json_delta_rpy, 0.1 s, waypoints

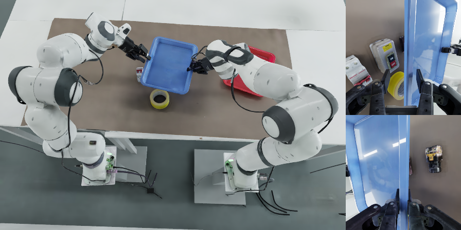R 471 -89 134, 14 69 -71, -13 -70 -70, 13. L 516 156 150, -14 -70 -71, -13 -69 71, 50. Camera -183 -6 1142, 35 0 -94, 4 -100 2

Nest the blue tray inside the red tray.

{"right": {"position": {"x": -0.3, "y": -1.0, "z": -0.6}, "rotation": {"roll": -0.1, "pitch": 0.3, "yaw": 0.3}, "grip": 0.00}, "left": {"position": {"x": 1.3, "y": 36.5, "z": 36.9}, "rotation": {"roll": 1.2, "pitch": -0.5, "yaw": -0.3}, "grip": 1.00}}
